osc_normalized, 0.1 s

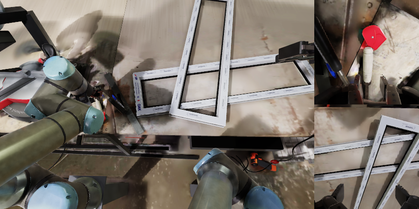R 374 -371 405, 46 0 -89, 0 100 0, 87. L 416 316 75, 16 7 -98, -42 91 0, 38. Camera 69 -12 753, 43 3 -90, 2 -100 -2

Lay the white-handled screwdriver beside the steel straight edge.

[0.000, 0.000, 0.000, 0.000, 0.000, 0.000, -1.00, 0.005, -0.006, -0.082, 0.002, 0.000, -0.006, 0.13]
